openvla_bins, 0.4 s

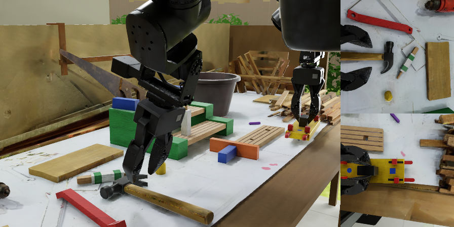R 415 18 1184, 1 96 27, 87 12 -48, 24. L -56 122 765, -27 86 43, 62 -18 77, 49. Camera 351, 0 -97 -23

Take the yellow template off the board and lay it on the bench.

128 130 128 128 128 128 25 128 128 128 128 128 128 137
